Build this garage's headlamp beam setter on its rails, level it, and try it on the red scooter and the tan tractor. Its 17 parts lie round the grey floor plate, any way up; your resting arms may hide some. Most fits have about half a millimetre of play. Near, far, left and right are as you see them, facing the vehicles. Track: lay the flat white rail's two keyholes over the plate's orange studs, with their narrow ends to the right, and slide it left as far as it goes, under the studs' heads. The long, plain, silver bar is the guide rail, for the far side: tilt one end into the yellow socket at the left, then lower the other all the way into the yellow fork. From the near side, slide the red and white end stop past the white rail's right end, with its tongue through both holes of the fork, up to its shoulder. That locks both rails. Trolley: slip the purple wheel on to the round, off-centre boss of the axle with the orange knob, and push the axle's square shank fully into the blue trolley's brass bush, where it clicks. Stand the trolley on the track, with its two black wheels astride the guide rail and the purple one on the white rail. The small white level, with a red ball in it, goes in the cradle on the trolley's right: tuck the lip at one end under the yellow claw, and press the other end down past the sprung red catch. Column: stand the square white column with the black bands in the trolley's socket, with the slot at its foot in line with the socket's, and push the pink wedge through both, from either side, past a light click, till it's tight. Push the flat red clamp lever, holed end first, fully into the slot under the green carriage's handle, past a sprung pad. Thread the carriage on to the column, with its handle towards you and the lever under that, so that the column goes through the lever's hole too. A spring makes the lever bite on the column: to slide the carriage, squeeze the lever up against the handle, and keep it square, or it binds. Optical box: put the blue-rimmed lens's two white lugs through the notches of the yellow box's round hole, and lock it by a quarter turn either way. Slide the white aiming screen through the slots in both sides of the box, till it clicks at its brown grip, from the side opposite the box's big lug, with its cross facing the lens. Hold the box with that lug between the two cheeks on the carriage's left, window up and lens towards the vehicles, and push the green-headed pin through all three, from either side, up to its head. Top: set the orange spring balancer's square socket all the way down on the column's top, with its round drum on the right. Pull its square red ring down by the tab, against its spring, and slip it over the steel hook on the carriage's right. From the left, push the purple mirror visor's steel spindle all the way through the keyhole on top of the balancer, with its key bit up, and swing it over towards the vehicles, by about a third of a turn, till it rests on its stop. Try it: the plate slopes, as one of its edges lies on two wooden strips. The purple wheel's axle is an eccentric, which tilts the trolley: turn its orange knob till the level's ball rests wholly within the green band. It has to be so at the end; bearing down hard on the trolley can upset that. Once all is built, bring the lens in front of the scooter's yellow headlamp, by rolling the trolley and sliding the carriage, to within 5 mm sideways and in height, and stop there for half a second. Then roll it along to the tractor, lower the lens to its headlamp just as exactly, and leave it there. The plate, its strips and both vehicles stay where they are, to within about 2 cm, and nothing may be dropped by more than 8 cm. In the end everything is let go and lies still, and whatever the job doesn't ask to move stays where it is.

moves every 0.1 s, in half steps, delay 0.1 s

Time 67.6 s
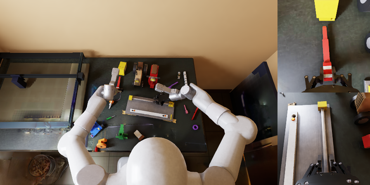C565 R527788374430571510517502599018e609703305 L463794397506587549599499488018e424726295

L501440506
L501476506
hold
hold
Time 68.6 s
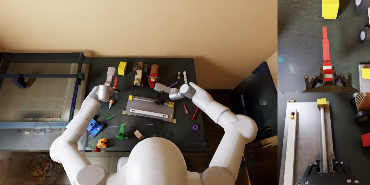C565 R528788374433574510517502599024e609702306 L459781389506587550599500489018e415724288

R502502496497496492500 L487472445e455476466
R500498498497496492500 L478468436e446468457
L484478460
R502498500501498494500 L498480460498502498490
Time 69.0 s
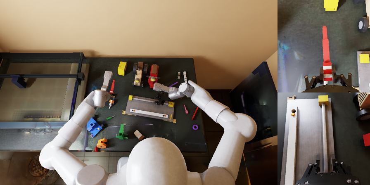C565 R528788373437577507515503599024e608700307 L456775379506587549599499488018e407720282

R504500498499498492500 L503476442497504494490
R502496498499498492500 L498468434497506494490
L498480458
R500498498498498496500 L508482461496504496490
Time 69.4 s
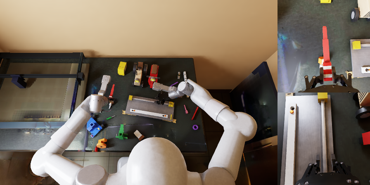C565 R529787374441580507515503599024e607698308 L456771369511588547599495486018e401716275

R502500496497498492500 L523480444493508491490e474468475
R502498498499498492500 L524476436493510489490e471460469
L512484461497506494490
R502498498499498494500 L521486466497506494490
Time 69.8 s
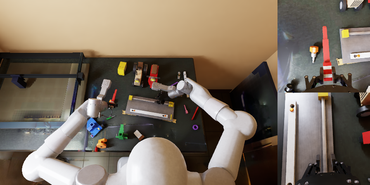C565 R530787374444583505514503599024e606697309 L460767358518589542597489481018e397711271

R504498496497498492500 L541486454495506491490
R502496498499496492500 L547484444495508491490
R502498500499498494500 L527492464496506496490
R502498498499498494500 L533494471498504498490
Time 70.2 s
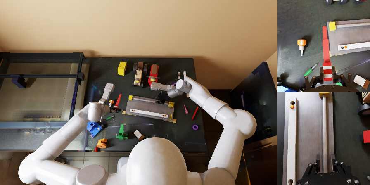C565 R531787373448585503513504599024e605695310 L467764349525589538596483477018e395709269

R504496498499498492500 L548494462498504496490
R506496499499498492500 L565494452497506494490
L539498470
R502498498499500494500 L545502474
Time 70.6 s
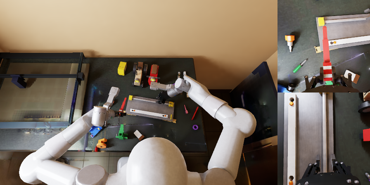C565 R532786373452588502512504599024e604694310 L475763342528589536595480475018e396710269

R504498496499500492500 L557502471498502498490
R502496498499498492500 L574502459496506496490
R500498498499498494500 L546498476e510502523
R502498498499498494500 L548502480e515502530
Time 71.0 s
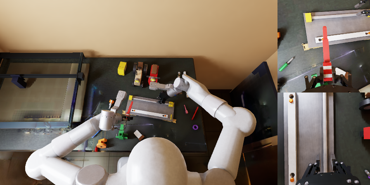C565 R533785373457590502512504599024e603692311 L486764337530589534594479474018e399714274

R506498499499498492500 L556504481
R506496501499498492500 L575506471
L550502481
R504498500499500494500 L550504485502502500490e528500541
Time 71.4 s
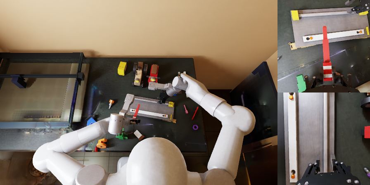C565 R534785372461592500512505599024e602691312 L496765333530589534594479474018e405717281

R506498499499500492500 L559510488504500504490e541500556
R504496498499500490500 L574512481504502504490
R502498498499500494500 L549506489
R500498498499498494500 L549510491502498502490
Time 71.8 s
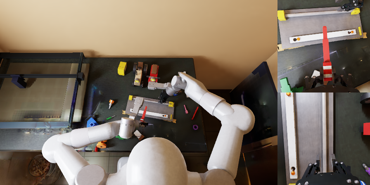C565 R535784373466594500513505599024e600689313 L508767330528589536594481473018e413719291

R504500498499498492500 L557516493503496506490e555454578
R504498500499500492500 L573518489505500509490e576438592
L542508500505500507490
R504500500501500494500 L544512500505498507490
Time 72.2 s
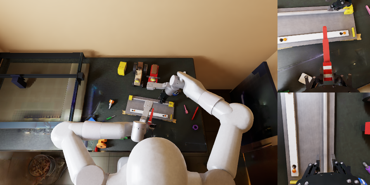C565 R536784372470595499512505599024e599688313 L519770328524589538596485475018e424712303

R506500499499500492500 L556522503505494509490e589450561
R504498498499498490500 L572524499507496511490e614440565
R500498500501498494500 L542512506507498509490
R502500500501500494500e496504502 L542516506507498509490
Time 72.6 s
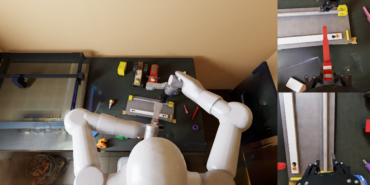C565 R537784372475597498512505599024e597687314 L530774328518589542597490478018e441705313

R504502498499502492500 L551528513507492511490
R498502496497500494500 L568532508509494511490
R498502496 L541520508507496509490
R502504498499500494500 L537524514
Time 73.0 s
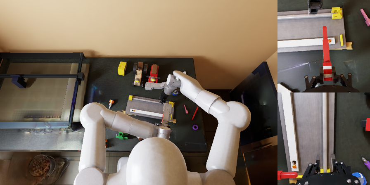C565 R537784372480598498513505599024e596687315 L540779329510588546598498482018e458702317

R504502500499502492500 L538532524
R502502500501500492500 L541536518
R502502500501500494500 L527526511
R502504498501500494500 L519522510e511532491
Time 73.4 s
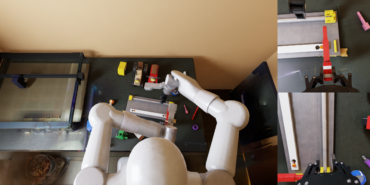C565 R538784372484599498514504599024e594687315 L547784333509588547598499483018e466704316

R502504498499500492500 L517522512e507534491
R502504498499500494500 L513522507
R500502500500500496500 L513516509
R502502500500500496500 L509512509
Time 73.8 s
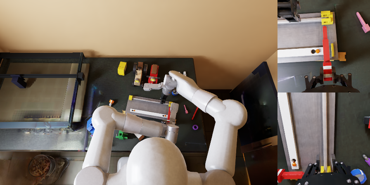C565 R539785372488599497514504599024e592686316 L550788336509588547598500483018e468708315

L506508503
R500506498499500492500 L504506498
R504510500499502488500 L502504498e496516496
R500512500499502488500 Le494516495
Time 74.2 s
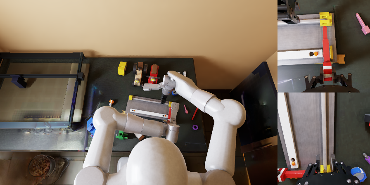C565 R540786372493600498515504599024e590686316 L551789337509587548598500482018e469709314

R500514498499502488500
R500512498499502490500
R498508496
R498504498
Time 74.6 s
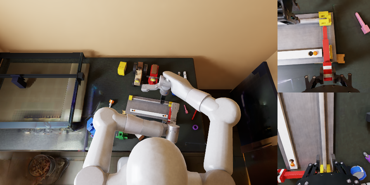C565 R540787372500600498517502599024e586686317 L551790336509588547598499482018e469711314

R500504498
R500504498
R500504498
R500504498
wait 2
R500512496
R500520496 L500502500
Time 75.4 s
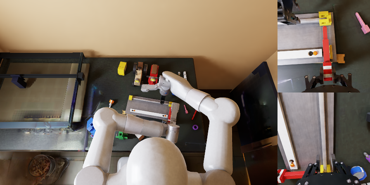C565 R540788372500600497517503598024e585687318 L551790336509588547598499482018e469711314

R500516496
R500514498
R500516500
R498518500
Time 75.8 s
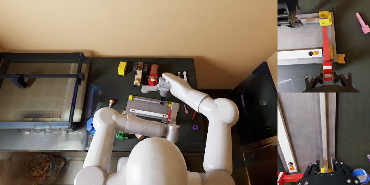C565 R540791371500600497517503598024e585689318 L551790337509588547598499483018e469711314

R498516500
R498510500
R500510500
R500512500
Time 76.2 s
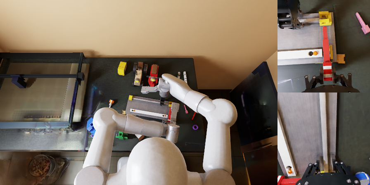C565 R540793371500600497517503598024e584690318 L551790337509588547598499483018e469711314

R500510498
R500506498
R498504500
R498502500500498500476
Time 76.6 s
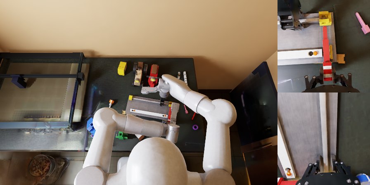C565 R540795371501600497517503598024e584691318 L551790337509588547598499483018e469711314

R500502500500498500476
R500500500500500500487
R500500500500500500492
R500500500500500500492
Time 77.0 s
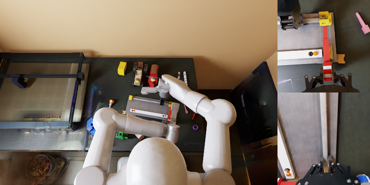C565 R540795371501600497517503599010e584691318 L551790337509588547598499483018e469711314

R500500500500500500492
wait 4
L500500498
hold
L500504500
L500506504
L501506510
L503502512
L503500512
L501500512
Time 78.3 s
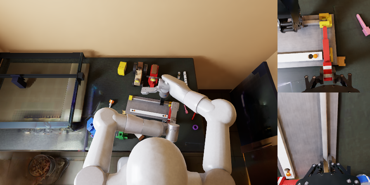C565 R540795371501600497517503599010e584691318 L551791338509588547598499483018e469711314

L501500510
L501502510e496510498
L501502512e496510496
L501502508
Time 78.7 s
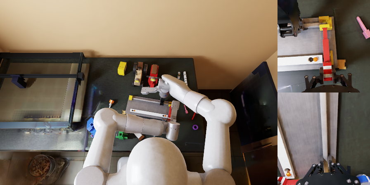C565 R540795371501600497517503599010e584691318 L552791340509588547598500482018e469712313

L501500506
hold
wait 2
L501502508
L502502518
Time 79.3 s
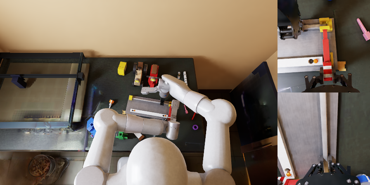C565 R540795371501600497517503599010e584691318 L552791342509588547598499483018e469712313

L504500520
L502500516
L501500514
L501502514
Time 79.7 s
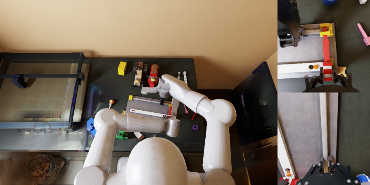C565 R540795371501600497517503599010e584691318 L553791345509588547598499483018e470712313

L503502514
L503500512e500510496
L501500508e500512496
hold
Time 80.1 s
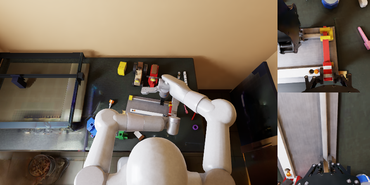C565 R540795371501600497517502599010e584691318 L553791347509588547598500482018e470712313

hold
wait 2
R498500500500500500514 L500500502500500500514
R498500500500500500511 L500500502500500500508
R498500500500500500509 L500500502500500500506
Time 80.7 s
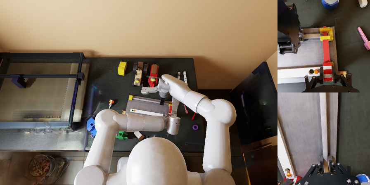C565 R540795371501600497517503599015e584691318 L553791348509588547598500482022e470713313

hold
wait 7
R502466502 L498470484
R502430502 L493440467
R501442508 L478446482511506485518
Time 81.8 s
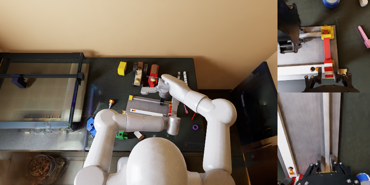C565 R540792370501600496516504599020e584690318 L552788345508588547598500483026e468712313

R501474508 L459468506523512474518
L428488513522514476513
L427488509520514478500
L443494507513508485500
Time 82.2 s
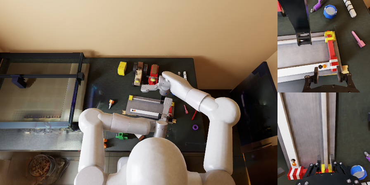C565 R540787371501600497516503599020e585686318 L544781346527578557595487473043e450710314

L445494505511506487500
L439488506513510485500
L421492511513508485500
L423490511513506487500
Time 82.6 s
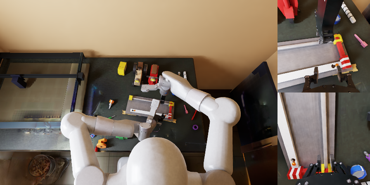C565 R540787371501600497517503599020e585686318 L533779348539568562591479465043e432708309

L423492511511506489500
L425492511511506489500
L447496507507502495500
L449498505504502496500e452496457
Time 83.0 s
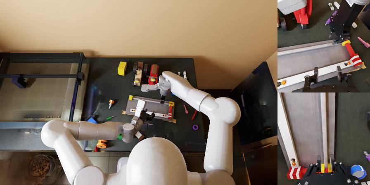C565 R540786371501600497517503599020e585686318 L518777350547559566588475459043e415705300

L443490507509506493500e443494446
L421496511507502493500
L449500505
L449500507504500498500
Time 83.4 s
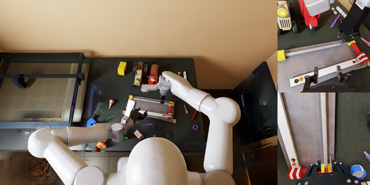C565 R540786371501600497517503599020e585686318 L507776352552554567585473455043e405703290

L441494510506502497500
L420496515506500497500
L449496511
L449500511e478496460
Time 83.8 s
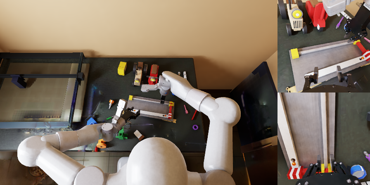C565 R540786371501600497517503599020e585686318 L496775353554550567584473453043e399699282

L441498512504502500500e474494453
L418502516
L447502509
L449502511502498504500
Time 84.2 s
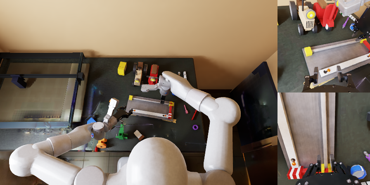C565 R540786371501600497517503599020e585686318 L484775355555549568584473452043e394698274

L441502512504498504500
L422504519501496506500
L451502511
L450504515499496508500
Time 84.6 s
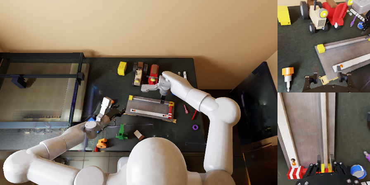C565 R540786371501600497517503599020e585686318 L473776357552550569585476453043e392695269

L442510517497496510500
L428512521497494514500
L452506516499496510500
L464510517497494512500e499506494
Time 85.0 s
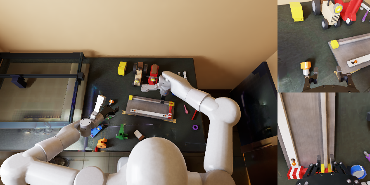C565 R540786371501600497517503599020e585686318 L462778360547555569588481456043e391694266

L466518517495492516500e502508502
L466520517495490516500
L477518512495494514500
L487506511497496508500
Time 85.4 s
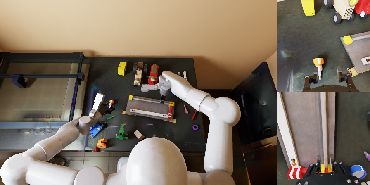C565 R540786371501600497517503599020e585686318 L455782363537562569591489461043e391694266

L493506511497496508500
L497512510495494510500
L501510510495496510500
L501506510497496508500
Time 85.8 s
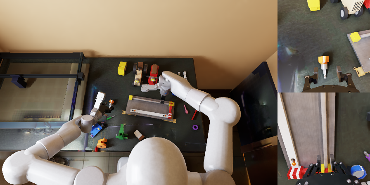C565 R540786371501600497517503599020e585686318 L453784364530567568593494465043e392695269

L499506512497496508500
L499508510497496508500
L499506510497496508500
L501502506
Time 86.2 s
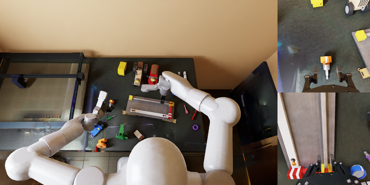C565 R540786371501600497517503599020e585686318 L452787366524570567595499468043e393695272

L503498506
L500498504
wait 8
L507514515
L510524525
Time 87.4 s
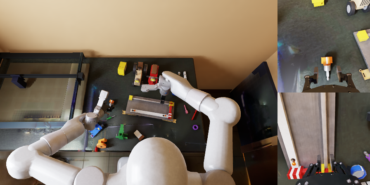C565 R540786371501600497517503599020e585686318 L452787367522571567595500468043e394696274

L512528523
L508526517
L507516509
L505512507
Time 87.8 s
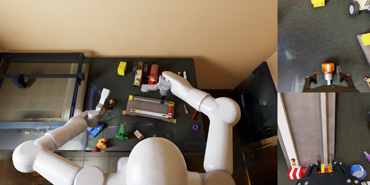C565 R540786371501600497517503599020e585686318 L454791372522571567595500468043e396698279

L505512509
L505514509
L505514507
L504510504
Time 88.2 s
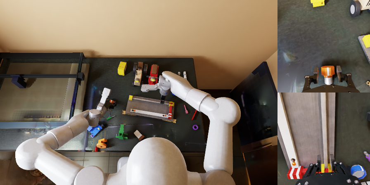C565 R540786371501600497517503599020e585686318 L455793374522571567595500468043e398700281

L504508504
L503510506
L504508502
L504506500
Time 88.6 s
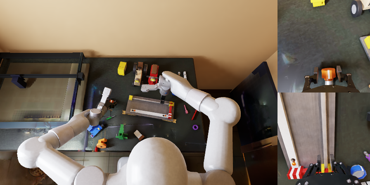C565 R540786371501600497517503599020e585686318 L455795375522571567595500468043e399700282

L502504500
L502504500500500498460
L502504498500500498460
L502504498500500500468
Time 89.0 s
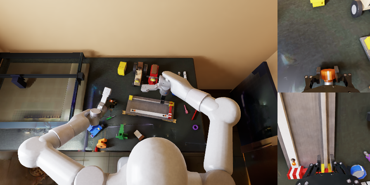C565 R540786371501600497517503599020e585686318 L455795376523570567595500468031e399701283

L500504496500500500471
L500504496500500500471
L500504496498500500471
L502504496
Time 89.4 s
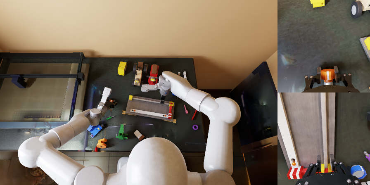C565 R540786371501600497517503599020e585686318 L455795376523570568595500468030e399701283

L502504496
L500504496
L500504496
L500502496
L500502496
L500504496
L500504496
L502504496
L502502496
L500502496
L500504498
L500504496
L500468496
L500432498
L502442504
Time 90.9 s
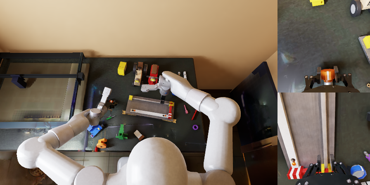C565 R540786371501600497517503599020e585686318 L455792375522572566595500468030e398700282

L502476504
hold
L502502496
L502502496
L502502496
L502502496
L502502496
hold
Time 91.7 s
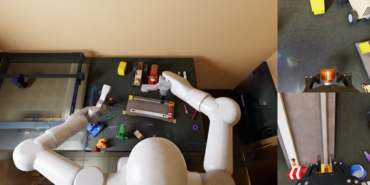C565 R540786371501600497517503599020e585686318 L455786376523570567595500468030e397697280

hold
hold
R486492497495506508525 L513496493510512503490
R472484493491510513525 L525490488520526506490
R466478495489514515516 L534488481521530508490
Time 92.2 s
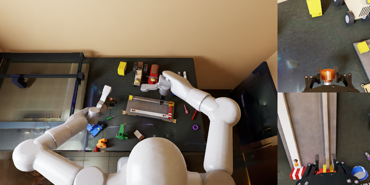C565 R538785371497600495519506598035e585686318 L457785375526567569593503462030e397697279

R463476492489514515500 L536488481521528508490
R457474492489512515500 L542486480522530506490
R457472492489512515500 L540486478522530506490
R455470492489512515500 L540486478522528506490
